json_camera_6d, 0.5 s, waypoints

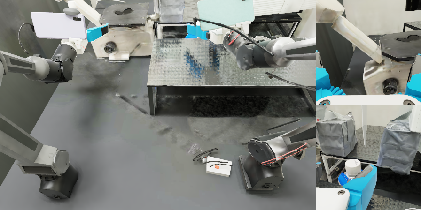R 163 -292 725, -19 -57 80, 98 -18 11, 95. L -279 -321 772, -1 -74 67, 100 4 6, 157. Camera 586, -3 -64 -77
{"right": {"position": [0.163, -0.292, 0.725], "rotation": [-0.083, -0.801, -0.592, 0.977, -0.182, 0.109], "gripper": 0.095}, "left": {"position": [-0.279, -0.321, 0.772], "rotation": [0.073, -0.671, -0.738, 0.997, 0.044, 0.059], "gripper": 0.157}}

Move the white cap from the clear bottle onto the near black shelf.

{"right": {"position": [0.158, -0.318, 0.772], "rotation": [-0.084, -0.797, -0.598, 0.978, -0.180, 0.103], "gripper": 0.075}, "left": {"position": [-0.279, -0.321, 0.772], "rotation": [0.073, -0.671, -0.738, 0.997, 0.044, 0.059], "gripper": 0.157}}
